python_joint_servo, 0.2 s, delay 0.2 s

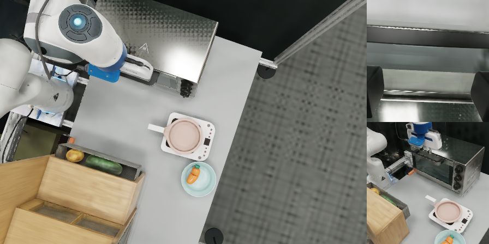R joints -8 -38 29 -148 19 113 144, 334 151 246, 0 0 -100, -100 2 0, 46. Camera 565 26 941, -1 4 -100, 95 31 0
arm.servo_j([-0.147, -0.667, 0.509, -2.585, 0.334, 1.964, 2.506])
arm.gripper.move(0.046)

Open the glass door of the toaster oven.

arm.servo_j([-0.150, -0.645, 0.535, -2.604, 0.347, 2.005, 2.512])
arm.gripper.move(0.045)
